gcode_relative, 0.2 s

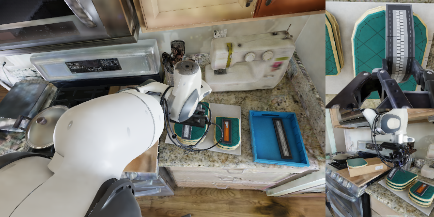R 534 -190 148, 7 2 -100, 17 99 3, 41. Camera 142 -205 847, 53 16 -83, 7 -99 -15

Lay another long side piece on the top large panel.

G91 G1 X-0.1 Y-0.6 Z0.1 A-0.1 B0.0 C0.0 S22.7
